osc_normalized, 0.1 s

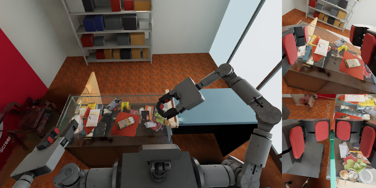R 363 -47 286, -12 73 -67, 99 11 -7, 2. L 257 510 330, 92 0 -38, 12 -95 28, 106. Camera -124 64 1041, 65 0 -76, -2 -100 -2

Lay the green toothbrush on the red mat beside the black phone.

[0.081, 0.176, -0.188, -0.044, -0.007, 0.004, 1.00, 0.000, 0.000, 0.000, 0.000, 0.000, 0.000, -1.00]
